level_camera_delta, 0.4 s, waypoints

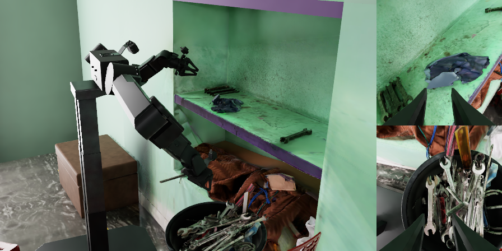R 66 774 1428, 36 88 30, 66 -1 -75, 38. L 36 455 2027, 92 39 -10, -25 35 -90, 33. Camera 626, 0 34 94, 100 0 0

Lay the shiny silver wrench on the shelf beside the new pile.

R454612491497501505501 L500500500500500500501
